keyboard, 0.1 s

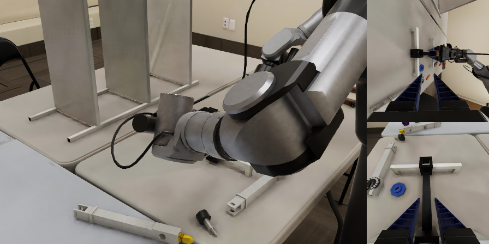R 167 599 1096, -49 67 -56, -76 -1 65, 41. L 80 491 900, 32 48 82, 31 -87 39, 33. Camera 640, 0 45 89, 100 0 0

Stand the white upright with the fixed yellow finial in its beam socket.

R> d1 r1 w2
